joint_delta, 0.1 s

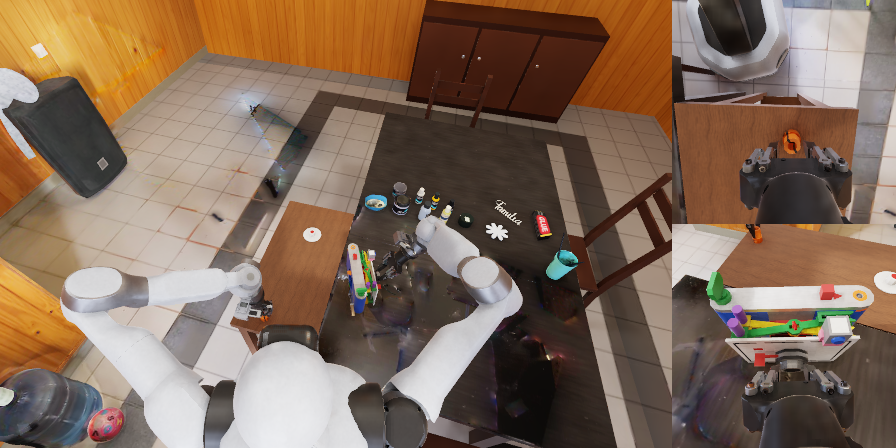R joints -126 -49 61 70 64 12 -67, 526 -245 65, -6 50 -86, 99 12 -1, 36. L joints -57 -41 104 -119 21 -30 51, 379 177 30, 9 -2 -100, 19 98 0, 38. Camera -119 -62 1162, 63 -1 -77, 1 -100 2

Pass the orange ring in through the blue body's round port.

R500500500500500500500464 L501501501501502500498462
